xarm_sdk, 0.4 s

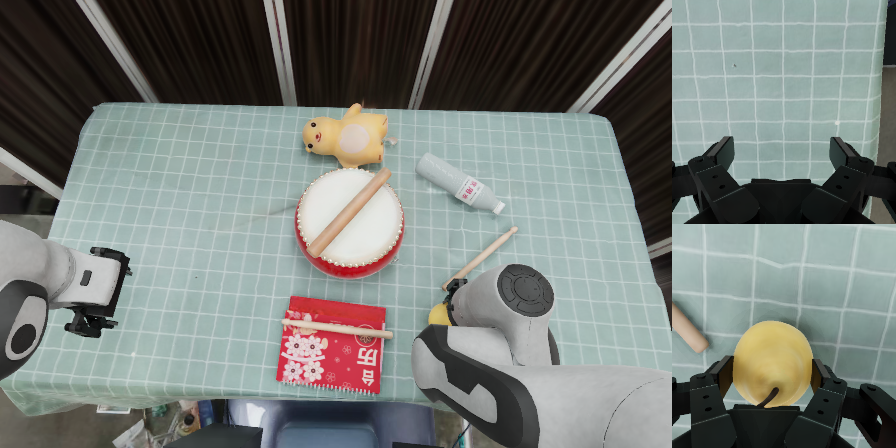R 358 -233 52, 0 0 -100, -100 -7 0, 63. L 330 402 153, 0 0 -100, -100 0 0, 84. Camera 248 -5 844, 35 3 -93, 9 -100 0
right.set_servo_cartesian([358.1, -232.9, 51.8, 179.9, -0.1, -86.1])
right.set_gripper_position(629)
left.set_servo_cartesian([329.7, 402.4, 152.6, -180.0, -0.2, -89.8])
left.set_gripper_position(845)

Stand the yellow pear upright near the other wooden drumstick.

right.set_servo_cartesian([358.8, -232.9, 51.8, 179.9, -0.1, -86.0])
right.set_gripper_position(849)
left.set_servo_cartesian([329.7, 402.4, 152.5, -180.0, -0.2, -89.8])
left.set_gripper_position(850)
